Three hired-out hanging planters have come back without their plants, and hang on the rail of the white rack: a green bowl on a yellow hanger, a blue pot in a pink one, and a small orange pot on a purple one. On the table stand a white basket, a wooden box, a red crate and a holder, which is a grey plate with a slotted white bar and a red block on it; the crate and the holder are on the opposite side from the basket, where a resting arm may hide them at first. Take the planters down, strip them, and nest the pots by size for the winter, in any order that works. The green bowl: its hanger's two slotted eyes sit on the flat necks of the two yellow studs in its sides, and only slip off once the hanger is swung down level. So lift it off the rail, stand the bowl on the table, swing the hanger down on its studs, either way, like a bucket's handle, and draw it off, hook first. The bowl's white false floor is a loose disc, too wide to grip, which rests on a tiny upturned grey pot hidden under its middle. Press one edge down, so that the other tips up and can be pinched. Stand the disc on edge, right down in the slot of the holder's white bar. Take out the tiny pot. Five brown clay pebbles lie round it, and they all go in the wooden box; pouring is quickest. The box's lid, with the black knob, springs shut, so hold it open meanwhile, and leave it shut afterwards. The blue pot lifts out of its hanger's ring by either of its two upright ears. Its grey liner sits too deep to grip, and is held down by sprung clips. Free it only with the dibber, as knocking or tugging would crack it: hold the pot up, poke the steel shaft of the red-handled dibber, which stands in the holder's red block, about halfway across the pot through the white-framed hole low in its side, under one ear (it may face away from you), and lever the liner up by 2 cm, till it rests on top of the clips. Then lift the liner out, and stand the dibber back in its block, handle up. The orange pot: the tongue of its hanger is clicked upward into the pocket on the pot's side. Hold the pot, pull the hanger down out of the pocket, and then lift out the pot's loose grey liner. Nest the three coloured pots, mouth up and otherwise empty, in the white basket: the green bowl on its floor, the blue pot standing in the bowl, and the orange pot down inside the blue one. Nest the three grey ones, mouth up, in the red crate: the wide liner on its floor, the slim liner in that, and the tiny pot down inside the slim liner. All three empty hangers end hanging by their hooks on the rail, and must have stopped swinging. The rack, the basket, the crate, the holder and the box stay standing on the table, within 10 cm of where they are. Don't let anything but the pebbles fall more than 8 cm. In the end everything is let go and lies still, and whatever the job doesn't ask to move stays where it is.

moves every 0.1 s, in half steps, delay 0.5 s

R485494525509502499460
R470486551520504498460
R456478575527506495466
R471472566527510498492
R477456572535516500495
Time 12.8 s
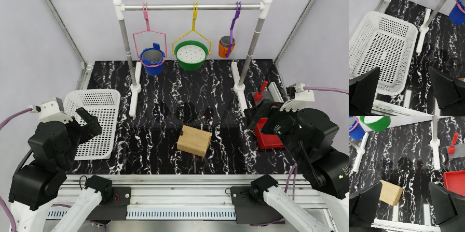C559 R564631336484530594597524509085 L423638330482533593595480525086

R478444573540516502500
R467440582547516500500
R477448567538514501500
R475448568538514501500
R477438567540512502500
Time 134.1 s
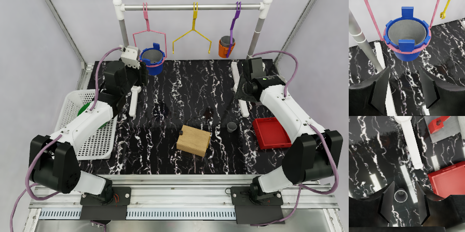C559 R576673381519578560596496473039 L464649399531519593595501468051

R543486556506484506500
R539484558506482506500
R551482570507482508500
R543488553506484506500
R540496544504484507500
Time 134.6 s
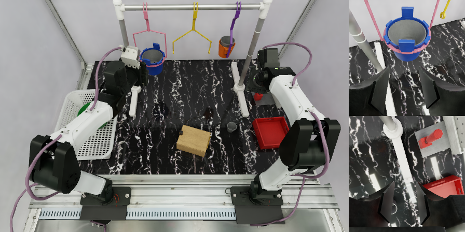C559 R589673391518579559597497475039 L464649399531519593595501468051

R530496538501482506500
R526492545504484507500
R527494542504486507500
R525496530504488507500
R513502522504488507500
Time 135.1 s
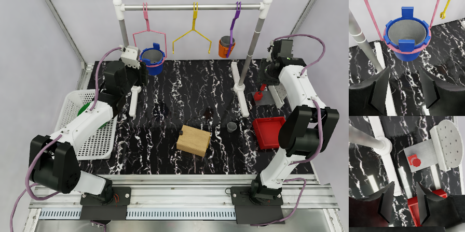C559 R600673399517579559597497477039 L464649399531519593595501468051

R502504520507488508500
R497506518507488508500
R498508520509490507500
R501512521509490507500
R503514521509492507500
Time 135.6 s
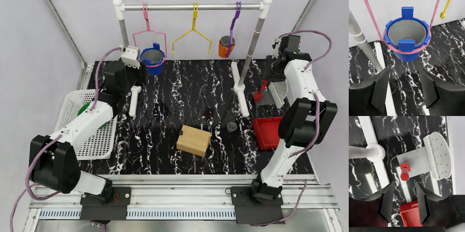C559 R606674405514580558598497480039 L464648399531519593595501468051

R502514522509492507500
R501512521509492507500
R497508518509492507500
R494504517509492507500
R494504517509492507500
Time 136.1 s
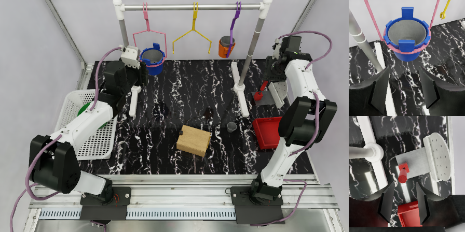C559 R607675405513580558598497482039 L464648399531519593595501468051

R496504516509492507500
R498504515508492505500
R497502511506494503500
R496500509504496502500
R496498505
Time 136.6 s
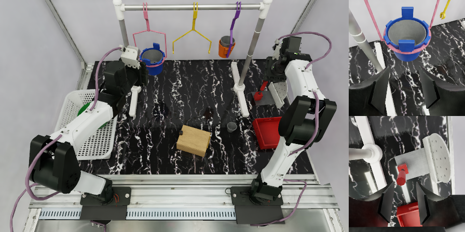C559 R607676406513581558598497483039 L464648399531519593595501468051

hold
hold
hold
hold
hold
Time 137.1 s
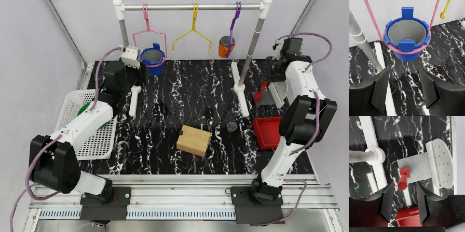C559 R607677408508579561599500486039 L464648399532519593595501468051

R498510501500486500500 L509498515
R497522502502472499500 L518496531500504500500
R497522502500472500500 L517498529
R497534499500474500500 L517504532
R496538500500476500500 L514508527
R495538499500478500500 L514502527
R496534500500486500500 L512504523
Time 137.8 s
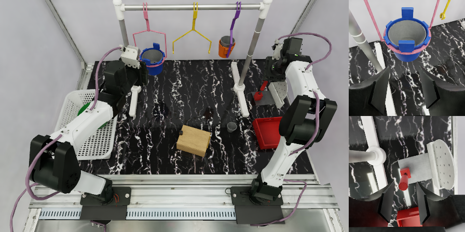C559 R606677408506579562600500490039 L465647401532518593595501468051

R498528501500492500500 L510506517
R498526501 L509504515
R498526501 L509506515
R499528498 L508506514
R499530498 L508508514
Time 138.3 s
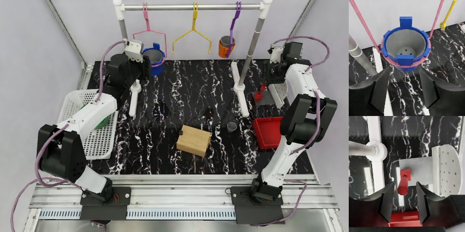C559 R606683408498579561600500503039 L467647407533518593594501467051

R499524498 L508508509
R499518498 L505508504
R499512498 L504508500
R498510497 L504508500
R497510495 L504508500
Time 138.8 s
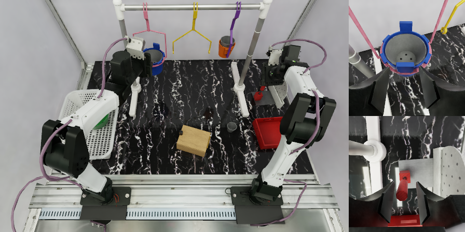C559 R606686408498579562600499505039 L468647410533518593594501467051

R497510495 L504508500
R497508495 L503508501
L500508500
L500506500
L499504498
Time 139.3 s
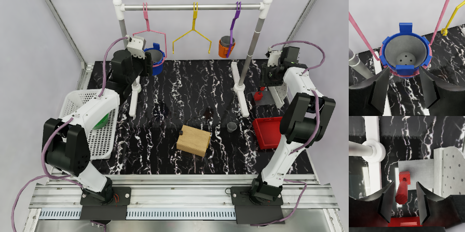C559 R606688409498578562600499505039 L469647410533518593594501466051

L499504498
L499504498
L499504498
hold
hold
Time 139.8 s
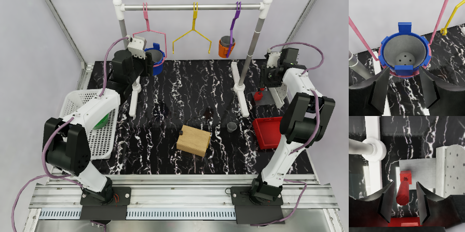C559 R606689408497579561600500505039 L469648411533518593594501466051

hold
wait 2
R502498499500500500460 L500498500500500500460
R502498499500500500460 L500500500500500500460
R502498499500500500474 L500498500500500500460
R500498500500500500484 L500498500500500500471
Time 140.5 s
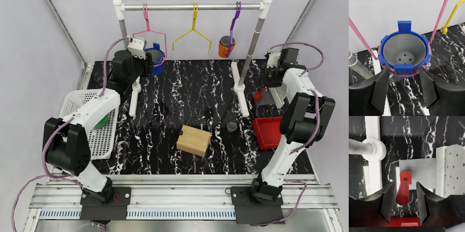C559 R606689408497579561600500505039 L469648410533519592594501466051

R498498501500498500484 L500498500500500500471
R498498501500498500484 L500498500500500500471
hold
hold
hold
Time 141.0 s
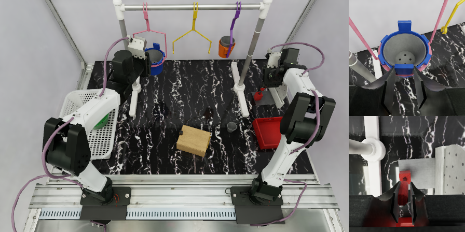C559 R606689408497579561600500505017 L469648410533519592594501466030

hold
R500484500 L500484500
R500468500 L500468500
R500454500 L500454500500498500490
R500442500 L501442502502496499490
R499442498 L505432501503488498490
R498442497 L506428503503478498490
R500442496 L509430504501470497490
